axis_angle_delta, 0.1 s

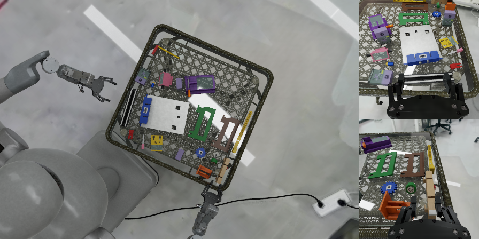R 418 -410 88, 89 35 -29, 36 -93 -3, 32. L 381 197 182, 36 -79 -50, -91 -41 -1, 69. Camera 414 -191 1491, 7 7 -99, 71 -70 0

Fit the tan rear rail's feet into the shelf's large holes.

right position: 0.1 -0.6 -1.5; rotation: -0.11 -0.98 -0.14 1.0; gripper: 3.1
left position: 0.0 0.0 0.0
